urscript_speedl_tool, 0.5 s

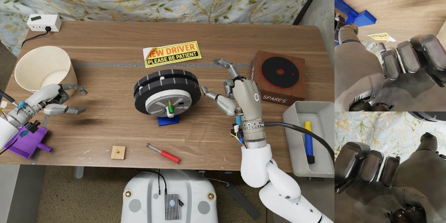R 123 523 343, -67 33 67, -43 56 -71, 64, tips -45 -137 236, -42 -217 236, -9 -152 134, 12 -153 130, 32 -156 123. L -305 684 343, 70 72 5, -10 3 99, 54, tips -58 139 229, -60 206 230, -23 155 128, -2 156 126, 18 165 120. Camera 823, 0 91 41, 100 0 0

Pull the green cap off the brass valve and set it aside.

speedl(in_tool([-0.062, 0.064, -0.034, 0.16, 0.25, -0.63]), a=5) # right
rq_move(119) # right
set_thumb([0.006, -0.012, 0.000]) # right
set_index([0.005, 0.015, 0.001]) # right
set_middle([0.000, 0.000, 0.000]) # right
set_ring([0.000, 0.000, 0.000]) # right
set_little([0.000, 0.000, 0.000]) # right
speedl(in_tool([0.083, -0.079, -0.047, 0.07, 0.63, 0.30]), a=5) # left
rq_move(140) # left
set_thumb([0.004, 0.009, -0.001]) # left
set_index([0.005, -0.013, 0.000]) # left
set_middle([0.000, 0.000, 0.000]) # left
set_ring([0.000, 0.000, 0.000]) # left
set_little([0.000, 0.000, 0.000]) # left
